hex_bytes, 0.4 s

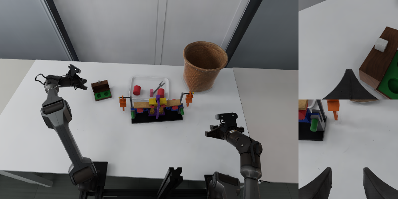R 324 740 349, -10 74 66, 99 0 14, 42. L -382 842 699, 44 67 60, 80 1 -60, 0. Camera 937, 1 83 56, 100 -2 0

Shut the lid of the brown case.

80080080080080080093C7F37F9808800800800FFF
